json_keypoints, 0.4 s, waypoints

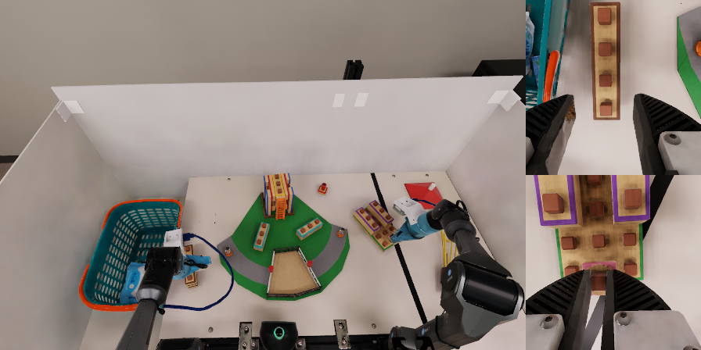R 323 -375 63, 24 11 -97, 42 -91 0, 13. L 213 306 91, 25 6 -97, 21 -98 0, 49. Camera -80 70 905, 63 0 -78, -2 -100 -1
{"right": {"points": [294.7, -388.8, 179.3, 316.2, -360.5, 63.5, 329.8, -390.0, 63.4]}, "left": {"points": [182.7, 298.8, 207.4, 220.2, 272.1, 91.3, 205.7, 339.6, 91.6]}}

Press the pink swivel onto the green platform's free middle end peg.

{"right": {"points": [296.8, -386.1, 178.0, 321.7, -364.4, 62.2, 330.0, -382.6, 62.3]}, "left": {"points": [182.7, 298.8, 207.4, 220.3, 271.7, 91.3, 205.6, 339.9, 91.6]}}
